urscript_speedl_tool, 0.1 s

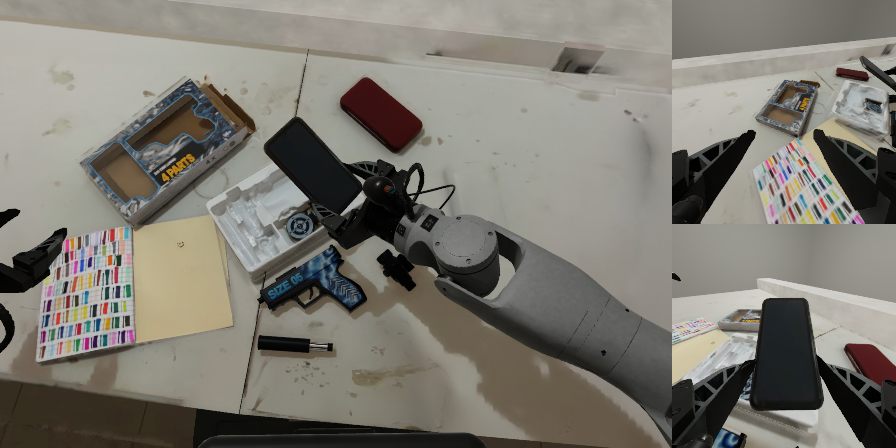R -9 706 341, -69 40 60, 65 0 76, 80. L -420 643 249, 28 59 76, 93 2 -36, 82. Camera 806, 0 93 36, 100 0 0

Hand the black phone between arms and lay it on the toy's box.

speedl(in_tool([0.033, -0.179, 0.103, 1.05, -0.42, -0.58]), a=5) # right
rq_move(65) # right
speedl(in_tool([0.000, 0.000, 0.000, 0.00, 0.00, 0.00]), a=5) # left
rq_move(0) # left
